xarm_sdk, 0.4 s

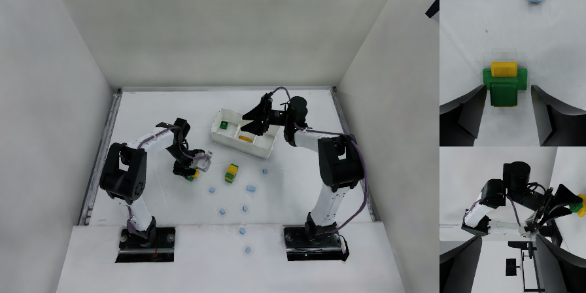R 367 -60 237, 15 99 0, 0 0 -100, 67. L 261 154 49, -20 -46 -87, -93 37 2, 58. Camera -179 38 963, 52 0 -86, -1 -100 0
right.set_servo_cartesian([366.7, -60.2, 236.6, -89.9, -0.3, -8.9])
right.set_gripper_position(603)
left.set_servo_cartesian([261.2, 154.0, 48.9, 178.8, -29.9, -111.0])
left.set_gripper_position(517)

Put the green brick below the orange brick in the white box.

right.set_gripper_position(609)
left.set_servo_cartesian([264.9, 153.2, 49.4, 179.6, -29.9, -111.5])
left.set_gripper_position(522)
